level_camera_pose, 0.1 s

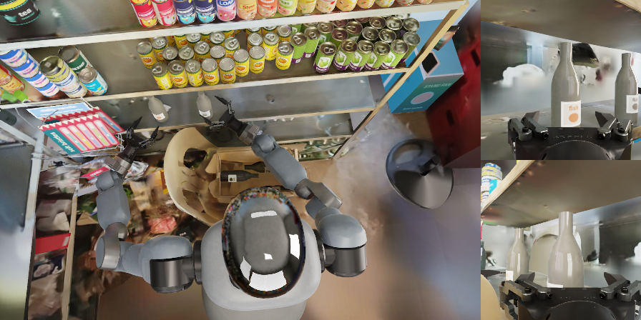R -158 1160 625, -81 -17 56, 57 0 82, 103. L -402 1185 560, 50 -7 87, 87 0 -50, 86. Camera 951, -2 95 31, 100 2 0
R460790406419483556557500582103 L399796390550493587587500450086

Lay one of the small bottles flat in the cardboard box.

R459790407419483556556500583103
